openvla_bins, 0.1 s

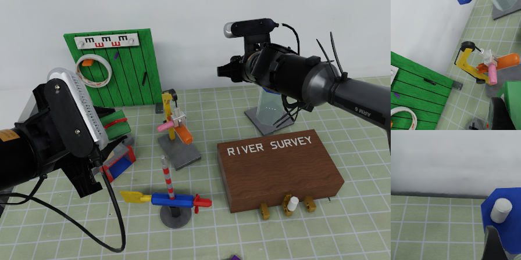R 118 -147 647, -5 -23 97, 99 -11 2, 38. L -121 -4 403, 48 -21 85, 40 91 0, 34. Camera 588, -5 -66 -75

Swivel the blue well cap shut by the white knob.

128 127 132 129 128 127 98 128 128 128 128 128 128 0
